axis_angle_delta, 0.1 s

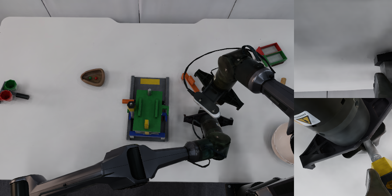R 291 -213 144, 0 -1 -100, 70 71 -1, 25. L 289 -213 32, 72 -6 -69, 8 100 0, 14. Camera -1 1 858, 38 0 -92, -1 -100 0

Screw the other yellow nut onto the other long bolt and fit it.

right position: -0.1 0.0 -0.9; rotation: 0.50 0.49 -0.72 0.8; gripper: 0.0
left gripper: 0.0
